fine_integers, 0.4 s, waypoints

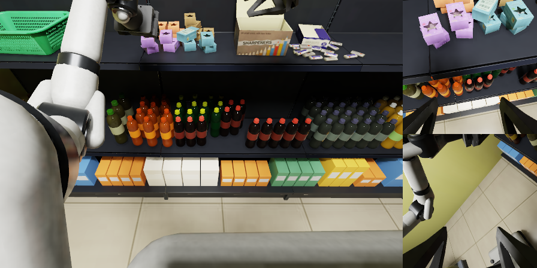R 564 -55 269, -4 86 -51, 59 -39 -70, 52. L 709 214 163, 77 -15 -62, -20 -98 0, 65. Base. Camera 67 58 386, 69 -1 -73, -1 -100 0
56372,-5478,26851,-20087,-6818,-3424,5231,70945,21362,16279,27396,-2747,13283,6480,0,0,0

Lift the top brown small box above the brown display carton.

56372,-5464,26849,-20077,-6822,-3441,5189,70943,21379,16278,27416,-2738,13288,6419,1522,-1283,110
